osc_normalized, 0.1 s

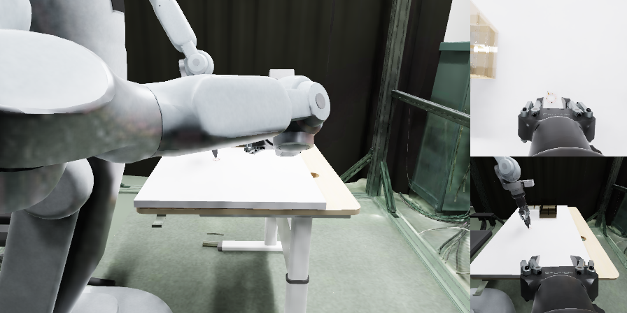R 406 78 168, 0 87 -50, 100 0 0, 72. L 259 455 48, 17 0 -98, 0 -100 0, 42. Camera 329 -678 403, 0 95 -31, 100 1 1

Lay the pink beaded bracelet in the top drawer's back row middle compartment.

[0.000, 0.000, 0.000, 0.000, 0.000, 0.000, -0.42, 0.000, 0.000, 0.000, 0.000, 0.000, 0.000, 0.15]
